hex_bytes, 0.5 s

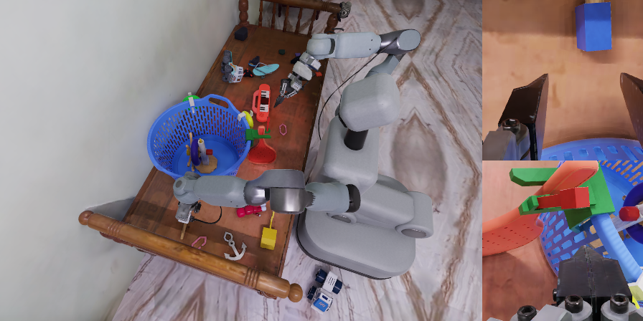R 154 814 768, -57 66 -49, -81 -54 22, 0. L -228 1057 364, -16 98 8, -96 -17 20, 39. Camera 1180, 0 86 51, 100 0 0

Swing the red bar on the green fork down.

800800800800800800FFF86A86E8AC7FB88A808990
